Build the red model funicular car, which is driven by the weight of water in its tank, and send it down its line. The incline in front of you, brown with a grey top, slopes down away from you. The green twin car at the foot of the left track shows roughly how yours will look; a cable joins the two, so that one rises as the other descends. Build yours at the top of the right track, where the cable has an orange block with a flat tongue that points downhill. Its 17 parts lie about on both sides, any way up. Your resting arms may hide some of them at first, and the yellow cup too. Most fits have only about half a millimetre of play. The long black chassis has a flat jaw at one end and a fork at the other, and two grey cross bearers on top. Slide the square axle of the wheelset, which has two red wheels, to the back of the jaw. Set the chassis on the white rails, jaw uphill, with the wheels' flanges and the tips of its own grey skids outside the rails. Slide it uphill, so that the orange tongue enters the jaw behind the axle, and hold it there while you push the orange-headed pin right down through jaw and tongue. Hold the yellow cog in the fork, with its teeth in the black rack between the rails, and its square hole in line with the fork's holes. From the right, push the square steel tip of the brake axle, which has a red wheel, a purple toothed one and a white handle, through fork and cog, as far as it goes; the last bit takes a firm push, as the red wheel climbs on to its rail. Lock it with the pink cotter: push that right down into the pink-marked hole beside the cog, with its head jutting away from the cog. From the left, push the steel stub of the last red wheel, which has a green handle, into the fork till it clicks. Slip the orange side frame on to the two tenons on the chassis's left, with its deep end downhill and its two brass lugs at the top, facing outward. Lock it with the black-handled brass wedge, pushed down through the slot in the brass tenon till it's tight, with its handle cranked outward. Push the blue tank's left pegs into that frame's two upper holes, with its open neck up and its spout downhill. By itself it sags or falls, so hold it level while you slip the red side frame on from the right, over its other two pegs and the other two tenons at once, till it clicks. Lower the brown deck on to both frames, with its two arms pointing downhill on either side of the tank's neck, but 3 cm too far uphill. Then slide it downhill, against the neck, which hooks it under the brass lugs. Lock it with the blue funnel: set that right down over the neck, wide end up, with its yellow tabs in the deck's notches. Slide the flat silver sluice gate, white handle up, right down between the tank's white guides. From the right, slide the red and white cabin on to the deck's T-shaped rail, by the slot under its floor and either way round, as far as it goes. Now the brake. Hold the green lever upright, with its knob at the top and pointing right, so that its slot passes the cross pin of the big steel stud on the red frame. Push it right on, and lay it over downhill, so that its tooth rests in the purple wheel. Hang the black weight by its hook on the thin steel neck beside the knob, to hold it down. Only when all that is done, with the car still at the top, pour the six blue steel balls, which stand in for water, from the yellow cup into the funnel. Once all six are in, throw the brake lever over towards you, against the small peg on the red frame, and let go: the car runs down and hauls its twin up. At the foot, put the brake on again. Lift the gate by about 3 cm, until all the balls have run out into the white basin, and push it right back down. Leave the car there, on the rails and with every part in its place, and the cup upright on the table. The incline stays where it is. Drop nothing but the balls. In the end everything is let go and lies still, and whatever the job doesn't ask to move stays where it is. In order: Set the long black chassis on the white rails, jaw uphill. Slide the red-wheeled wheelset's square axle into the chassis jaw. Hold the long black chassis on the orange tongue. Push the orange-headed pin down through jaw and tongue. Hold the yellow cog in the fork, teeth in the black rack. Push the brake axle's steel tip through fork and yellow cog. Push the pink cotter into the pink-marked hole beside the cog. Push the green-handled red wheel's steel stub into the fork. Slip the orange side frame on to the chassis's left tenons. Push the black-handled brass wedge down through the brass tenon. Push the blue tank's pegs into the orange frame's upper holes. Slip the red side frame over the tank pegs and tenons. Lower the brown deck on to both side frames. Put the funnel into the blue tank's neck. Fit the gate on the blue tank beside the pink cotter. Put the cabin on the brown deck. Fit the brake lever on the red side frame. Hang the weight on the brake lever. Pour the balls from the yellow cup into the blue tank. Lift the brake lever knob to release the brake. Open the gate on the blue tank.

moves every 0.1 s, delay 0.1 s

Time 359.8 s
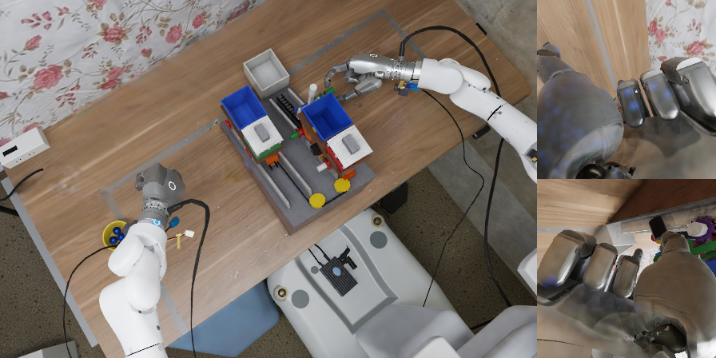C575 R543774383438567460554500416035e657731319 L427756306434573517522496598092e475686193

L458546469498494501500
L462544471498495501500
L466542473498496501500e503520506
L471536477499496501500e503520506
